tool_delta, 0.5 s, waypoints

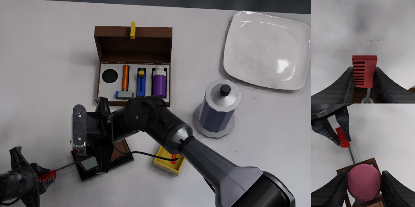R -159 831 252, -64 76 -3, -6 -1 100, 39. L -266 936 195, 33 89 32, -39 -18 90, 22. Camera 985, 0 92 39, 100 0 0

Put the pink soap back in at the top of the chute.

R495498506502500500514 L500501500500501499478
